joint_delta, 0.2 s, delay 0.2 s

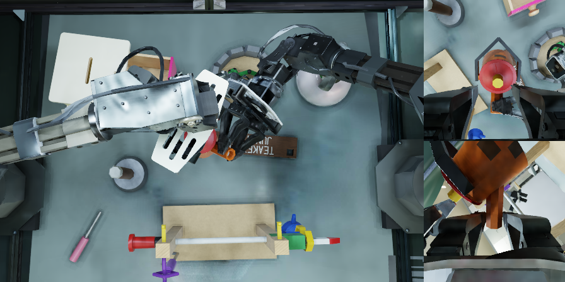R joints -39 24 19 86 90 -1, 61 -34 195, -82 57 -5, -35 -57 -74, 21. L joints 12 22 -31 -1 99 -140, 85 17 241, -2 1 -100, 87 -49 -2, 41. Camera 2 -8 858, 12 0 -99, -1 -100 0

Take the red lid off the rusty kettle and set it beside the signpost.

R500500500500500500479 L498493509503492510501
